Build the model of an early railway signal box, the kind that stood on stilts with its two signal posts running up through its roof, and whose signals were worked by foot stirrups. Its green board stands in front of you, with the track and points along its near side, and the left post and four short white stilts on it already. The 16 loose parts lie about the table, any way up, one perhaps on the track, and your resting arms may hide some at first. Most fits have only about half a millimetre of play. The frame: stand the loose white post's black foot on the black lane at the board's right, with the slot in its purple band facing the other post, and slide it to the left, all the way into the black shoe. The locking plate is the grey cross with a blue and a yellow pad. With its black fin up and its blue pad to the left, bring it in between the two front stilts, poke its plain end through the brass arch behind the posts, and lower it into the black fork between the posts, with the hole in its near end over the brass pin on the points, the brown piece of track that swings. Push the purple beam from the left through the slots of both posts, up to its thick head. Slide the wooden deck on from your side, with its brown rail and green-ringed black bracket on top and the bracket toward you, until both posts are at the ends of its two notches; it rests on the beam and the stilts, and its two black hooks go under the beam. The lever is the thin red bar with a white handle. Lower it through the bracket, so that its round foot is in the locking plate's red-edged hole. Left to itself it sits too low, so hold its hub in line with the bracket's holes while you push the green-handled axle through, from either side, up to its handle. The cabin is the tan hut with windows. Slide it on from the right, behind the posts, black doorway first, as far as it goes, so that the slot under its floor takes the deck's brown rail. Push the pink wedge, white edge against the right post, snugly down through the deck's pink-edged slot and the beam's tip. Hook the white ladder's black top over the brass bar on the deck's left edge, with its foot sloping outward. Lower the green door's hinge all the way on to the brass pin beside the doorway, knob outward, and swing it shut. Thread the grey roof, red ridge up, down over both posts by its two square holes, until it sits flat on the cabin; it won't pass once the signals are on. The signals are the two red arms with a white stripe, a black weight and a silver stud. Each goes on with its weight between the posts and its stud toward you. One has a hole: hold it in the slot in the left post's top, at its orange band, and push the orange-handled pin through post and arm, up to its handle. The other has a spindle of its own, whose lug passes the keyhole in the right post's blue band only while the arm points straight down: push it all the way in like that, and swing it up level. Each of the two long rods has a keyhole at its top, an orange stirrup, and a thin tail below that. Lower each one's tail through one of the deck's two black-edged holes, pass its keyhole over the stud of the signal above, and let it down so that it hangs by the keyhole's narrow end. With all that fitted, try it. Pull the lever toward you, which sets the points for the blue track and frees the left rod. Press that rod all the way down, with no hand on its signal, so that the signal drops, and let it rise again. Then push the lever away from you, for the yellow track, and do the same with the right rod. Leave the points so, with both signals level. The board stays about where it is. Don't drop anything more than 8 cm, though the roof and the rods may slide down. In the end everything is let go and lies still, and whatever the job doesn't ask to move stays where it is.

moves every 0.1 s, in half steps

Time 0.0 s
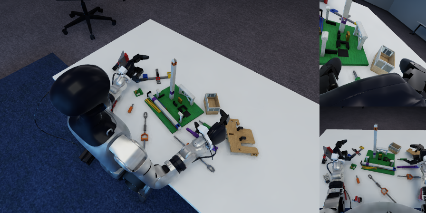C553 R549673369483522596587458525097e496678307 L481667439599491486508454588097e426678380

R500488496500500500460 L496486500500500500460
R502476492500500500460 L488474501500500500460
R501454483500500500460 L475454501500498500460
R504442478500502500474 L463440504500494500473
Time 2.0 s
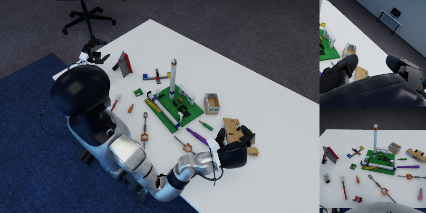C553 R557638333524516596586450487047e501671295 L433643444594500533472447580049e404676375

R514480438501522498500 L429478510503478504500
R518474425502528496500 L415472511504474506500
R512482446502520496500 L437480506503482504500
R513486444502520496500 L437480506503482504500
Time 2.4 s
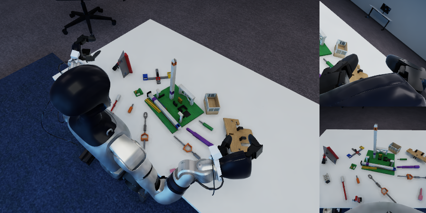C553 R559634323535514593582448477047e501670292 L422639445590501544464445575049e401674374

R518490433502524496500 L428478508503478504500
R521488419502530496500 L413476510502474505500
R515490441499522497500 L437484507501480503500
R515492441499522497500 L437482507501480503500
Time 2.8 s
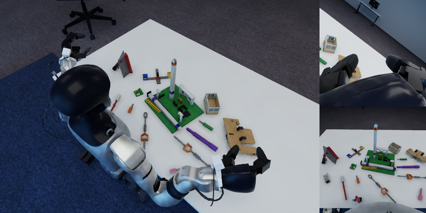C553 R562632313547511588578447465047e500670291 L411636446584502554456443569049e398672375

R518496433502524496500 L428480508503478504500
R520496425502528496500 L418478510502474505500
R515496441500522496500 L435482507503480504500
R512500448499520497500 L461488503501488503500
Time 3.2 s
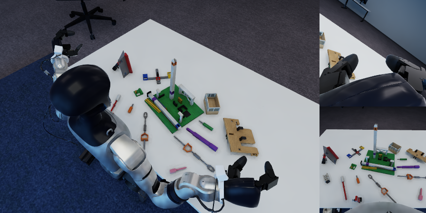C553 R564632303557508582571446455047e500669290 L401633447578502563450442564049e396670375

R512500452499518497500 L478494500501494503500
R511502454499518497500 L487494498
R509502462498514499500 L489496499
R507502468498512499500 L489496499
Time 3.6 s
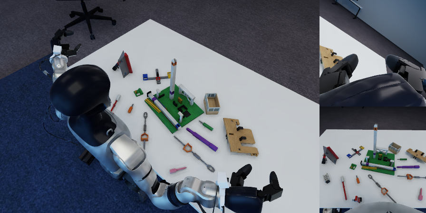C553 R566632297563507577567445449047e499669289 L400633447577502564449441563049e396670375

R507504472498510499500 L489496499
R506500474498510499500 L492496498
R507502477498510499500 L496498500
R507504477497510501500
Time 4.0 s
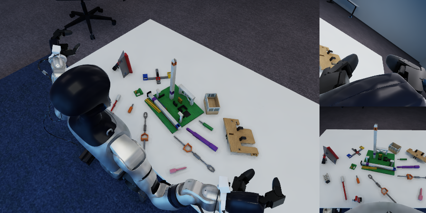C553 R567632294567505574564445446047e499669289 L399632447576503565449441563049e395670375

R506500478498508499500
R503502484497506501500
R501500489497506501500
R501500494
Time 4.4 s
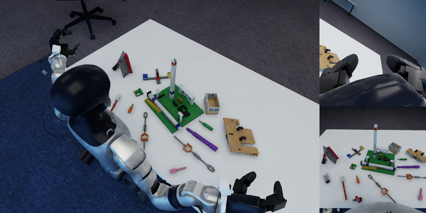C553 R567632292568505573563445445047e499669289 L399632447576503565449441563049e395670375

R501498494
R500498496
R500500496
hold
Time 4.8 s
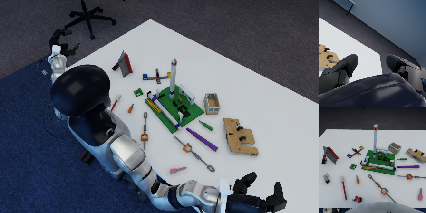C553 R567632291569506572563445445047e499669289 L399632447576503565449441563049e395670375

hold
hold
hold
L530504501497506507491
L558508503494514513491
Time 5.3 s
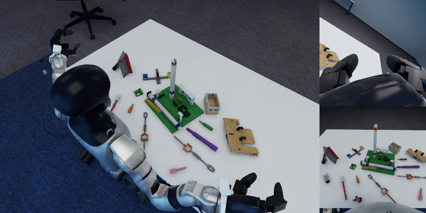C553 R567632291569506572562445444047e499669288 L402633448577505563452440564045e395669376

L582512506490520515493
L584514505490522515500
L585514503490522515500
L584516500492520516500
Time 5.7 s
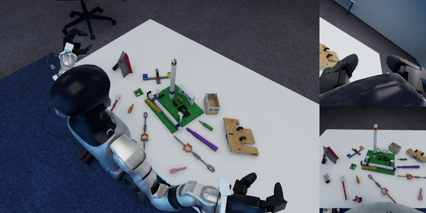C553 R567632291569506572562445444047e499669288 L416635449584517552467440573041e395668378

L585518498491520518500
L583520498491522518500
L579518498492520516500
L578520495492520516500
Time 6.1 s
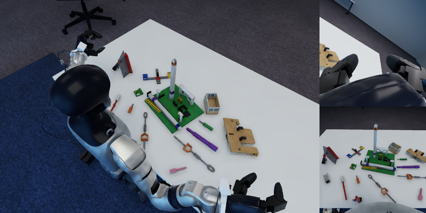C553 R567632291569506572562445445047e499669288 L431638448588529539484441579040e396666382

L579522491493522519500
L573522491493520519500
L572522488494520517500
L574524484493522519500
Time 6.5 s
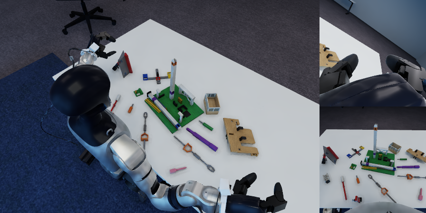C553 R567632291569506572562445445047e499669288 L445642447588540526502443582040e398663387

L569522484496520518500
L569524480496520518500
L569528475496520518500
L565526476496520518500
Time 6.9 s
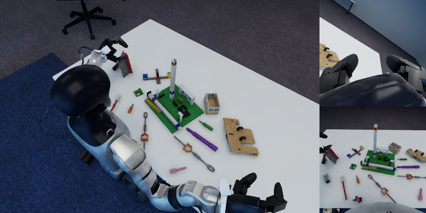C553 R567632291569506572562445445047e499669288 L458646443585551513520447582040e401661391

L566526469498520519500
L565526467498520519500
L564528464498520519500
L561528460499520520500
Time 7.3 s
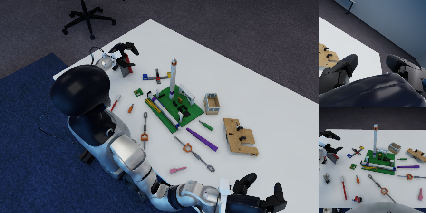C553 R567632291569506572562445445047e499669288 L469652437579561500537452580040e405660394

L558528457501520521500
L556526456502518519500
L554526452502518519500
L554528448500520518500
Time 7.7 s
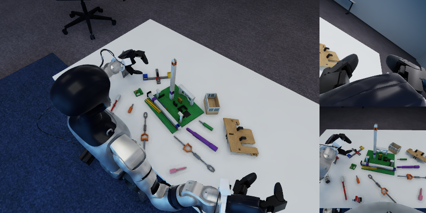C553 R567632291569506572562445445047e499669288 L479658428570571491553458574040e410658398

L551526449500520518500
L548526445502520519500
L545526442504520520500
L542526440503520517500
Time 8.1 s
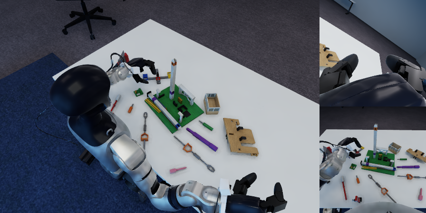C553 R567632291569506572562445445047e499669288 L488664418558580483567466566040e416657400

L540526439505520518500
L539526437505522518500
L536522439507520517500
L536522439507520517500
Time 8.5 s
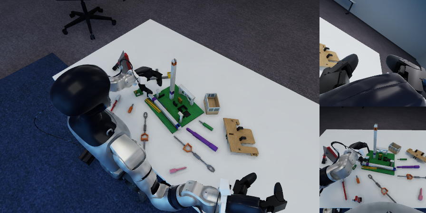C553 R567632291569506572562445445047e499669288 L494670407545586477579474555040e423656401

L538522438509522518500
L535520446508520515500
L536524448509518518500
L537522449509516518500
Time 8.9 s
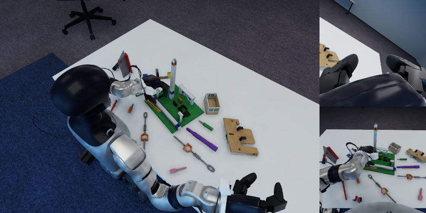C553 R567632291569506572562445445047e499669288 L500675396531592475588482543040e432655401

L536520453510516516500
L524510474506508510500
L523506480507506508500
L526502479506508505500
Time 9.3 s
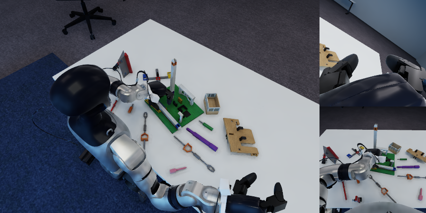C553 R567632291569506572562445445047e499669288 L504679390521595476592489537040e439654400

L526502477506508505500
L522498482507506503500
L519496483506506501500
L518494486506506501500
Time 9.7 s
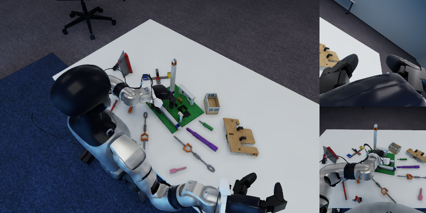C553 R567632291569506572562445445047e499669288 L506681387515596478594493533040e444654398

L519494487504504500500
L520492485504506500500
L520494485504506500500
L517490488
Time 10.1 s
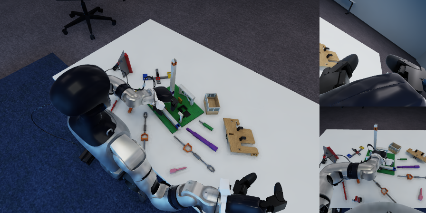C553 R567632291569506572562445445047e499669288 L507683385512597479595495530040e446653397

L515488492
L513486495
L512484497
L511484496
